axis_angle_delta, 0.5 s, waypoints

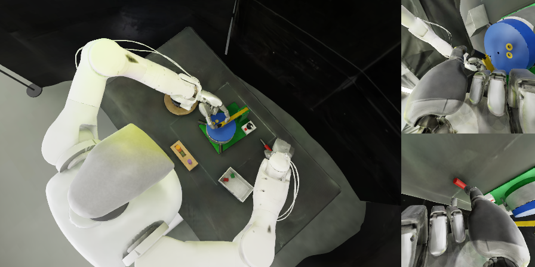R 587 -228 56, 6 8 -99, -99 10 -5, 34, tips -51 -74 199, -48 -117 199, -27 -77 97, -7 -79 92, 11 -87 82. L 450 15 172, -35 -75 -56, 90 -12 -41, 62, tips -56 58 198, -56 133 198, -27 78 99, -5 80 94, 13 85 84. Camera 222 -158 1119, 14 19 -97, 75 -66 -2

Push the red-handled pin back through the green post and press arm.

right position: 0.0 0.0 0.0; rotation: 0.18 -0.96 0.21 0.1; gripper: 3.3
left position: -0.6 0.0 -2.3; rotation: -0.15 0.46 -0.87 0.2; gripper: 6.4; thumb: 0.0 0.1 0.0; index: 0.0 -0.1 0.0; ring: 0.0 0.0 0.0
